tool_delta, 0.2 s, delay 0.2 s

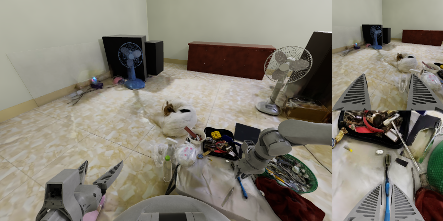R 393 685 405, 1 98 18, 100 0 -6, 27. L -224 431 300, 2 34 94, 100 -2 -1, 119. Base. Camera 711, 0 55 84, 100 0 0

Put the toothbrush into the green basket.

R501500504500500500495 L500500500
